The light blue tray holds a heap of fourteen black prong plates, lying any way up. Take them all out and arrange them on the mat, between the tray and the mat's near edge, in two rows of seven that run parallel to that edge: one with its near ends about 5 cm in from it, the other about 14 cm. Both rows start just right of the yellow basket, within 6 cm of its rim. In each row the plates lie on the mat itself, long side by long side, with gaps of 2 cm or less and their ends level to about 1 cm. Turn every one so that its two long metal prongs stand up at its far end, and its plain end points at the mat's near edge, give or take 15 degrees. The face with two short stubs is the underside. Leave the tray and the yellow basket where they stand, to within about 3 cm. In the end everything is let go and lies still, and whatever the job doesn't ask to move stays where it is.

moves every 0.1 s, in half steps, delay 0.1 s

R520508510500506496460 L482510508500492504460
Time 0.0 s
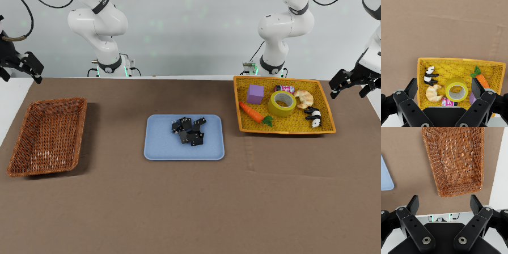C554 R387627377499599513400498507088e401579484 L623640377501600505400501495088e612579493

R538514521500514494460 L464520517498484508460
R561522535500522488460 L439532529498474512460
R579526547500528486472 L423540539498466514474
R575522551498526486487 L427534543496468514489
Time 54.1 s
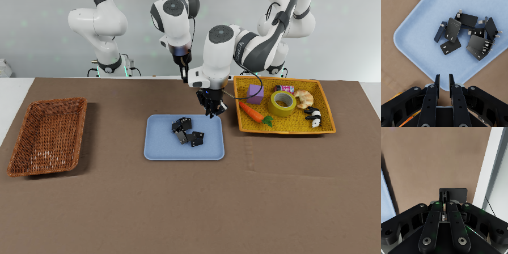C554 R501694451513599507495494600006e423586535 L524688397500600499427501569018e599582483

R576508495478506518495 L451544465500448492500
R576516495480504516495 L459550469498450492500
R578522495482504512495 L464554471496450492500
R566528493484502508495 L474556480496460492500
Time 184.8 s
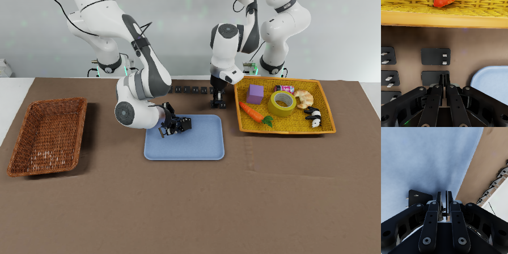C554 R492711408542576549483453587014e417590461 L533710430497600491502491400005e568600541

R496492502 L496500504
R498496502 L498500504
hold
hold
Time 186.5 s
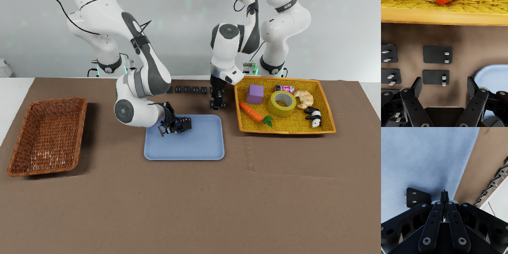C554 R492709409542577549483454587002e417590462 L532711431495600492503492400077e569599540

hold
hold
hold
hold
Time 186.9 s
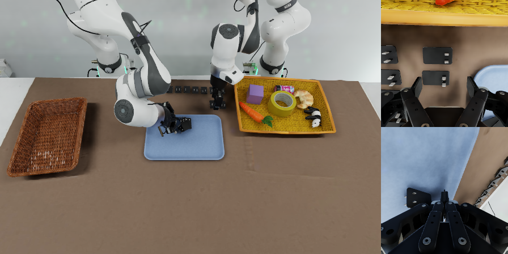C554 R492709409542577549483454587002e417590462 L533711430496600492502492400076e569599540

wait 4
R496484494 L498478500
R492466490 L498456502
R488448486 L498440504502496504500
R482432488 L498432506502494510500
R480426492498498498498 L496436512506490520500
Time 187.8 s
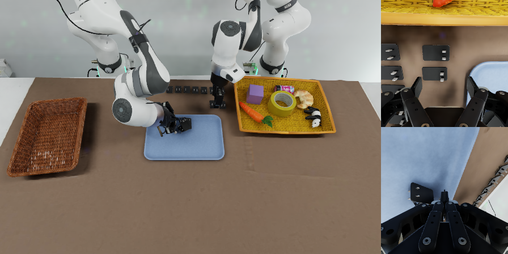C554 R492707407542577548483455588002e417589463 L533706430495600494501494400076e570598540

R478426496492496498498 L494442514509486530500
R478432506484490494498 L486450518513482536500
R480434518478486490498 L478458524517482544500
R479440536474484486498 L470466527521482546500
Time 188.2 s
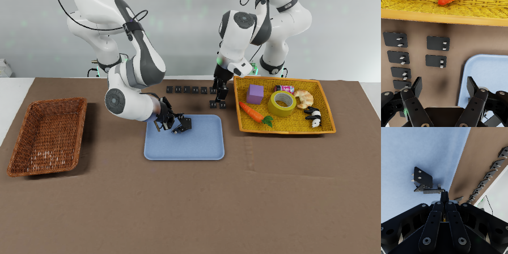C554 R491696403544578544480461590002e415586468 L531695430482598498508499400076e575595541

R479446550470482483498 L463470529525482548500
R481454560466484483498 L457474531527484550500
R483460566462484485498 L455476531529484551500
R487464572460484485498 L453480529531484551500
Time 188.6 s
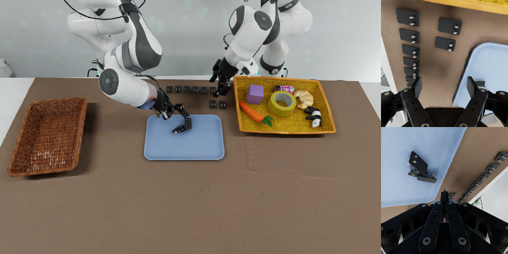C554 R490688407548580537468477592002e413581480 L527688432461592505515511402076e579593540

R489468576460484487498 L451480529533484549500
R491472576460484489498 L449482529535486549500
R493474576458484489498 L449482529535486549500
R495474576458482489498 L448482527537486547500
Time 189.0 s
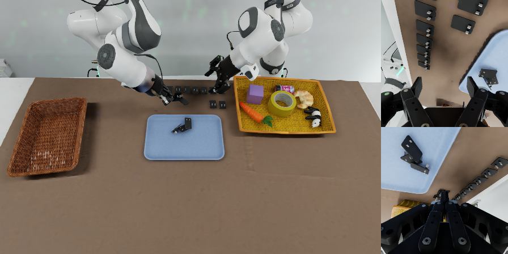C554 R489684416551582526458497591002e411578496 L521683435441580513517529406076e584588535

R495474578458482489498 L450484527537486547500
R495474578458482491498 L448484527539488547500
R495474576458482491498 L450484525539488547500
R495474576458482491498 L450484525541490545500
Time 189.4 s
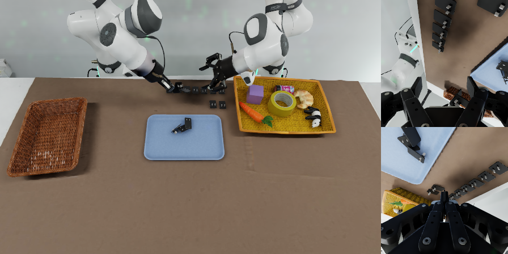C554 R490681424553583516450515586002e408578511 L515679437427565521515545412076e587585529

R495474574458484493498 L454486523539490543500
R493478558468488495498 L464492517531492533500
R493478552472490496498 L468494515530492529500
R495480544476490496498 L470494515528492526500
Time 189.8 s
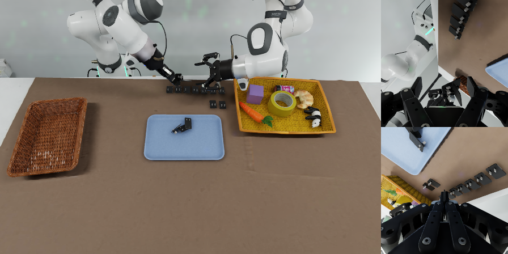C554 R490679432554584505444532576002e403580527 L509675440416546528507560421076e591582520

R497482540478490494498 L470494513526494524500
R499482538480492494498 L474498514524494522500
R499484530486494496498 L480502510518494516500
R499484530488494496498 L482502508518494514500
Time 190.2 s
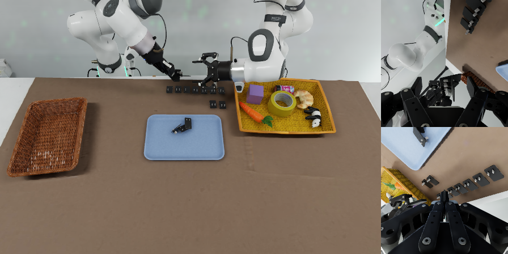C554 R490677437555584498440541569002e399584535 L505673442411534531501569427076e593580514

R502482528488494496498 L482500508516494514500
R503482530486494496498 L480498508518494516500
R503482532484494496498 L480498508518494516500
R503482530488494496498 L482502506516496514500
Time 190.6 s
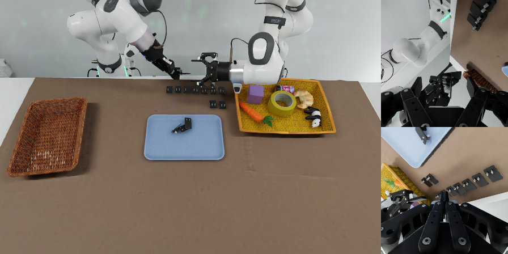C554 R489677439555583496439544566002e397585539 L504672442410528532498572430076e594580511

R502484526490496496498e479526544 L486504504514496510500
R500486520494498494498e485520536 L488506502512496508500
R500488516496498496498 L488504502510494506500
R498490512 L488504502508494506500
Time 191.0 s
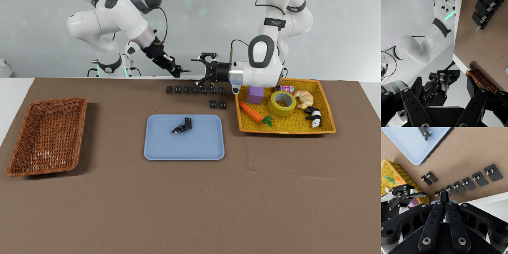C554 R490676441555583494438547563002e396587542 L503672443409524533495574433076e595579508

R498488510 L488504502508494504500
R500490510 L492508502506496502500
R500492510 L498512500
R500496510 L500510500
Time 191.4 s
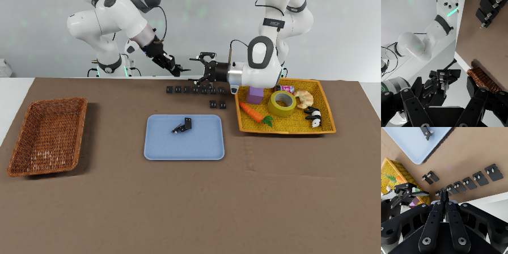C554 R490675441556582492438548562002e395588544 L502671443408521533494576435076e596579506

R500498508 L502508500
R502500506 L502504500
hold
hold
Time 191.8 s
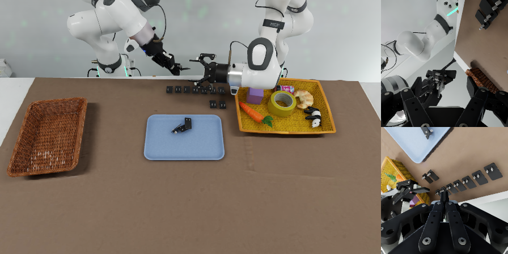C554 R489674442557582492438549562002e395589546 L502672443407520532495577436076e597579505

hold
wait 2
L486502504492500502500
L474504508484500502500
L462508513480500504500
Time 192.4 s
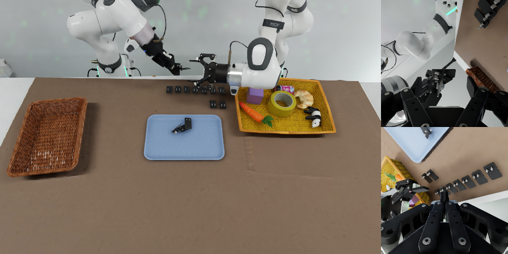C554 R489674442557582492438548562002e394589546 L501672443407520531494575434076e596579505

L458510515478500504500
L466508513484500502500
L480506508490500500500
L492502504
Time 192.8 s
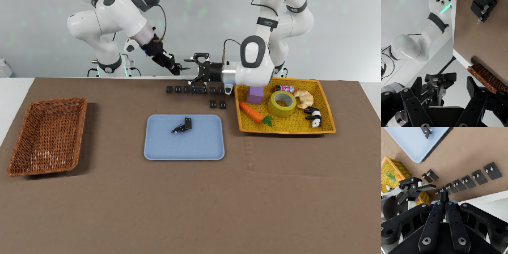C554 R489674442557582492438548562002e394589546 L495674445407521529493568427076e596579506

hold
hold
L490500502
L484502504
L480502506
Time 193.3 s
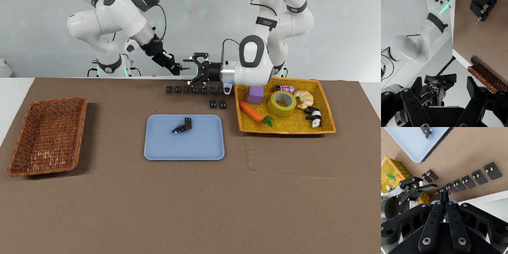C554 R489674442557582492438548562002e395589546 L495674445407522528493567426076e596579506

L478502506
L476502506
L474500504
L476498502
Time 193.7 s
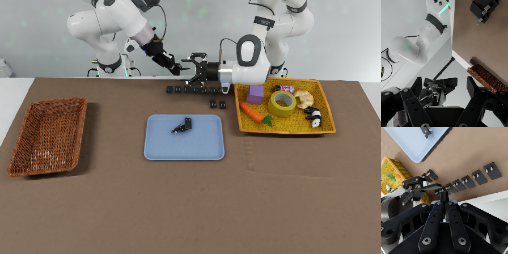C554 R490675443556582493438548562002e395589545 L493675446407523528494567426076e595579507

L480496500
L484496498
L486496496
L488496496
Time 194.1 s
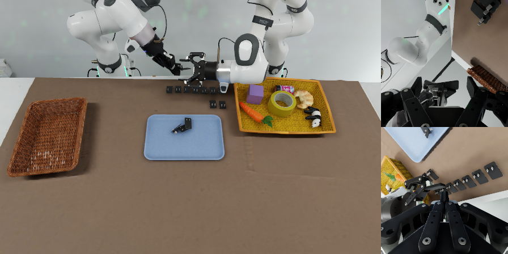C554 R490674442557582493438548562002e395589545 L491675447407523528495567426076e595579507

L488494496
L488494496
L488496496
L492498496
L496500496
hold
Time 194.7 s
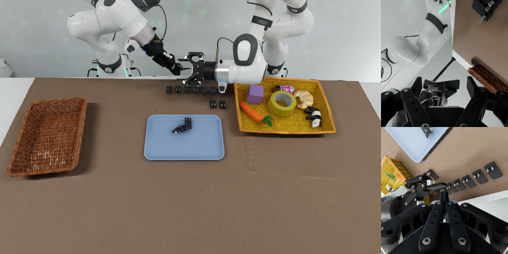C554 R490674442557582493438548562002e395589545 L490675447407523528494567426076e595579506

hold
hold
hold
hold
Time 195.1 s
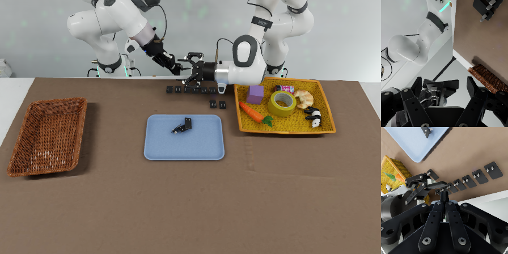C554 R490674442557582493438548562002e395589545 L489675446407522528493567426076e596579504

hold
hold
hold
L502500502500502500460
L502500504500502500460
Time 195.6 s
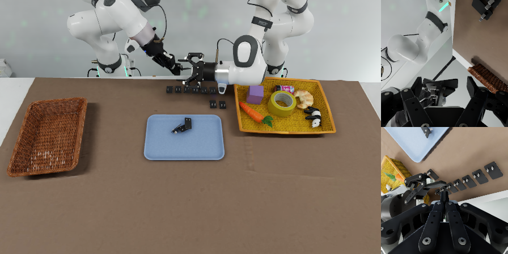C554 R490674442557582493438548562002e395589545 L490675446406522528493567426075e596579504

L502500504500502500460
L502500504500502500460
L502502500498500498460
L502502500498500498460
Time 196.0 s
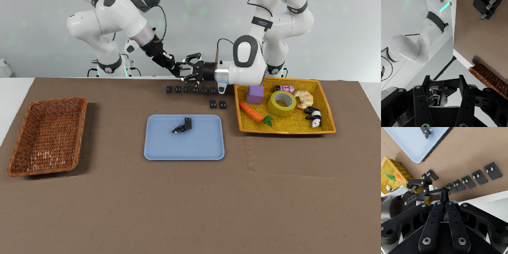C554 R490675442557582493438548562002e395589545 L490674446406521528493567426051e596579504

L502502500498500498460
hold
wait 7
R500498500500500500540
R500498500500500500540
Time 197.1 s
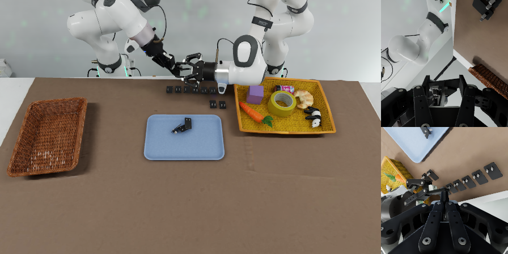C554 R490675442557582493438548562002e395589545 L490675446407522529493567426051e595579504

R500498500500500500540
R498502500500500500540 L500496504
R494506500500502500531 L500494504
R492506500500502500519 L500494504
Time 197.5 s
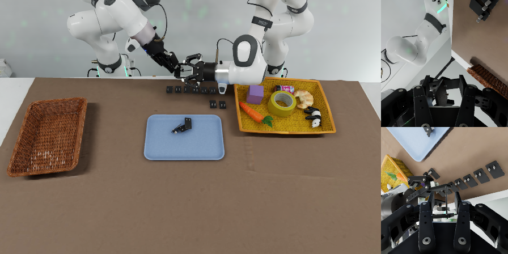C554 R491674442557582493438549562044e394589545 L490675446407523528494566425051e595579504

R492506500500502500507 L500496504
R492506500 L500496504
R492506500 L500496504
R494506500 L500496504
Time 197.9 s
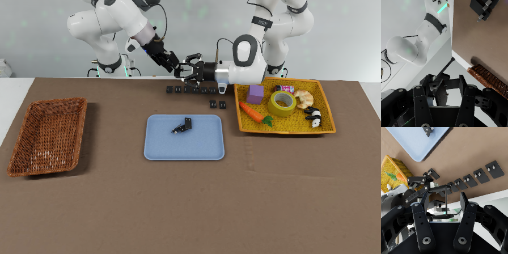C554 R491674442557582493438548562057e394589545 L490675446407523528494566425051e595579504

R496502498
hold
R498498498
R498498496
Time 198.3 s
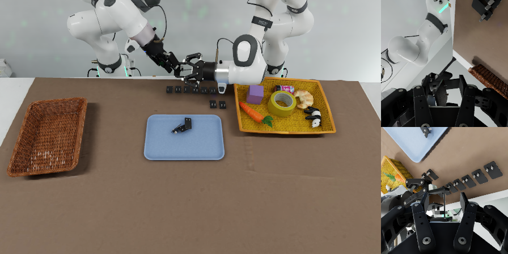C554 R490675443557582493438548562057e394589545 L490675447407522529493566426051e595579504

R492488498 L514496494496500500490
R486480500 L526494490492502500490
R480470502 L532494489476506498490
R474466506 L532496491462510495490
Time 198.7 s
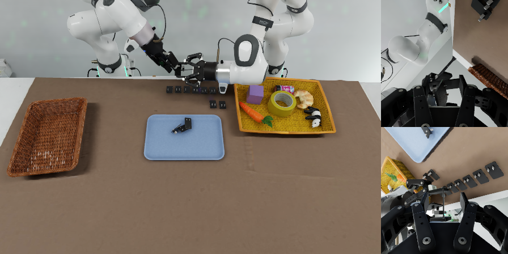C554 R490673442558581492439549563057e394589545 L491674446407523528493565425051e595579506

R470468507498494506500 L530500493452514495490
R466470505496492508500 L528502496446516495490
R466474501494488510500 L528504496444518495490
R468474497494488512500 L528506494444518495490
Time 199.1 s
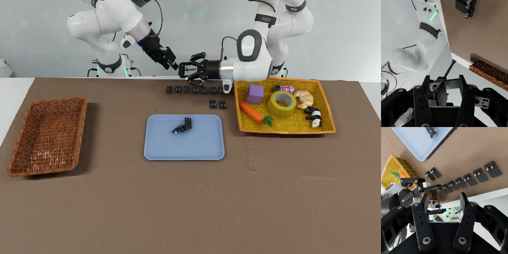C554 R487669442558581492438550561057e392591549 L495673445409530528489548413051e593580512

R472482488492482514500 L528508492444520493490
R478486478488478514500 L528510490444522493490
R483490470488476514500e532484483 L528510488444522493490
R487496466488474516500e536478473 L526510484444524493490
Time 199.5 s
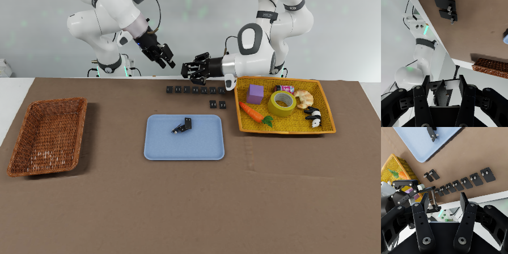C554 R484667441555583490433551554057e392592550 L498674444413540528481524405051e592581519

R491502462490472518500 L524512484444524493490e502504520
R497510458490472518500 L522512482444526493490
R503516456492472518500 L520510482446528495490
R507522454492472518500 L516508486448530495490
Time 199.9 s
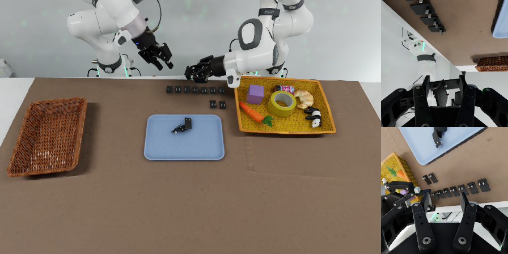C554 R482666437552585489426551543057e394591549 L503676443417550526470500405051e590583524

R507524450490472518500 L514508486448530493490
R509524448490472518500 L512506484448532493490
R509526448490472518500 L512508484448534493490
R511526448490472518500 L510508486448536493490
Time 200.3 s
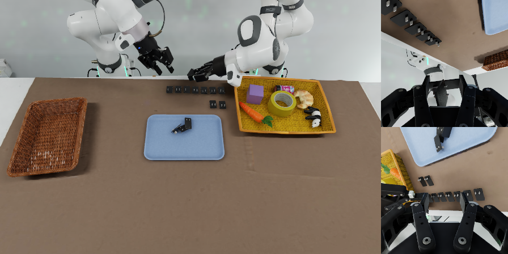C554 R482668433548587491418549531057e397587543 L506678442423558525456479413051e590583526

R511526448490472518500 L510510486450536493490
R511526448490470518500 L508512486450538493490
R511528448490470518500 L508512486450538491490
R513528448490470518500 L508512484452540491490
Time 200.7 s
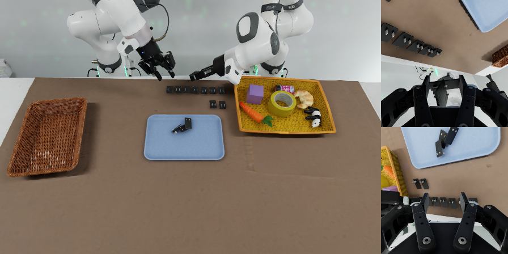C554 R483671429545589491413545520057e399584538 L508680441428565523444464426051e589584528

R513530448490472516500 L508512484452540491490
R513530448490472516500 L506512484454542491490
R513532448490470516500 L506514484456544491490
R513532450492470518500 L506514484456544491490
